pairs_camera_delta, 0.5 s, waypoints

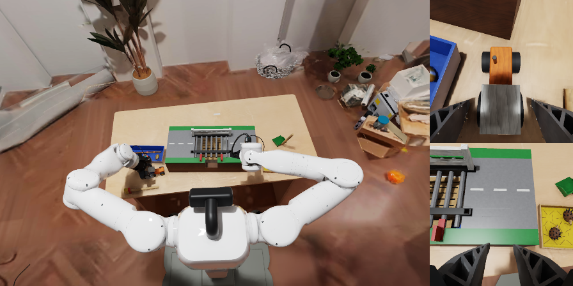R 144 61 1182, 3 2 100, 100 0 -3, 27. L -344 154 1359, 38 39 84, 26 82 -51, 62. Camera 1273, -2 -52 -86

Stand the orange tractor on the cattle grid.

R: position x=+14 y=-3 z=-10 rotation rx=+0.2 ry=-0.2 rz=+0.1 grip=+1 | L: position x=+2 y=+2 z=+4 rotation rx=+0.1 ry=+0.0 rz=+0.0 grip=+1
